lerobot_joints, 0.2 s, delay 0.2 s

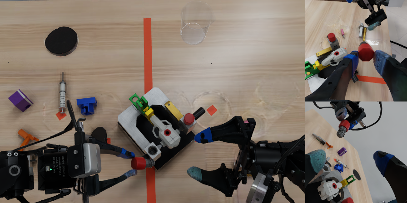R joints 24 49 -64 63 -11 -6 81, 222 -80 201, 7 99 13, 64 -14 76, 69. L joints -30 -62 67 103 -36 -36 -12, 210 26 210, 9 -94 -32, -100 -10 1, 21. Camera 129 -4 816, 30 -1 -95, -4 -100 0
{"right_j1.pos": 24.3, "right_j2.pos": 48.8, "right_j3.pos": -64.1, "right_j4.pos": 62.7, "right_j5.pos": -10.8, "right_j6.pos": -5.6, "right_j7.pos": 81.3, "right_grip.pos": 73, "left_j1.pos": -29.6, "left_j2.pos": -61.5, "left_j3.pos": 67.2, "left_j4.pos": 103.1, "left_j5.pos": -35.9, "left_j6.pos": -35.8, "left_j7.pos": -12.1, "left_grip.pos": 22}

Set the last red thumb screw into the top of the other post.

{"right_j1.pos": 21.1, "right_j2.pos": 49.8, "right_j3.pos": -64.4, "right_j4.pos": 56.4, "right_j5.pos": -4.6, "right_j6.pos": 3.1, "right_j7.pos": 81.2, "right_grip.pos": 74, "left_j1.pos": -38.3, "left_j2.pos": -58.1, "left_j3.pos": 68.1, "left_j4.pos": 109.4, "left_j5.pos": -48.1, "left_j6.pos": -31.9, "left_j7.pos": 18.1, "left_grip.pos": 0}
